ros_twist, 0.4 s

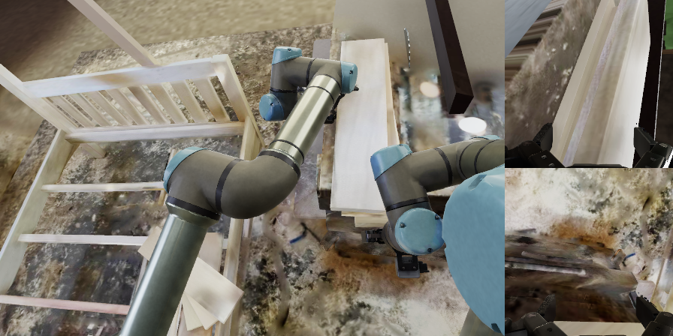R 333 -176 4, 34 -4 -94, 15 99 1, 87. L 777 -195 47, 32 -80 -50, 17 -47 87, 87. Camera 13 11 861, 58 13 -80, -10 -97 -23

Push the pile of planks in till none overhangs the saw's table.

right_twist: {linear: {x: 0.004, y: 0.001, z: 0.000}, angular: {x: 0.00, y: -0.01, z: -0.01}}
right_gripper: {position: 0.088}
left_twist: {linear: {x: 0.000, y: 0.001, z: 0.001}, angular: {x: 0.00, y: 0.00, z: 0.00}}
left_gripper: {position: 0.088}
